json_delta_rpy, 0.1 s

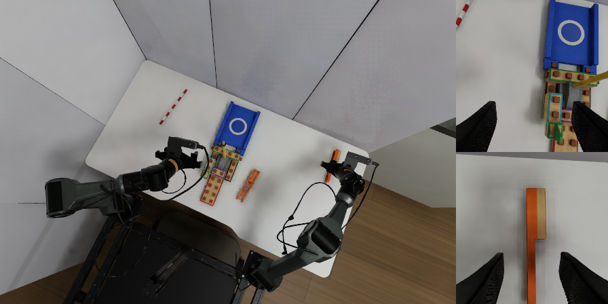R 517 -443 78, 47 3 -88, 5 -100 -1, 49. L 276 130 251, 57 1 -82, 16 -98 10, 68. Camera 153 -96 1151, 20 10 -97, 42 -91 0

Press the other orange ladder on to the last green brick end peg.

{"right": {"position": {"x": -1.2, "y": 0.1, "z": -0.1}, "rotation": {"roll": 0.2, "pitch": 0.1, "yaw": 0.0}, "grip": 0.50}, "left": {"position": {"x": 3.6, "y": -22.1, "z": -6.9}, "rotation": {"roll": 0.3, "pitch": -1.1, "yaw": -1.1}, "grip": 0.65}}
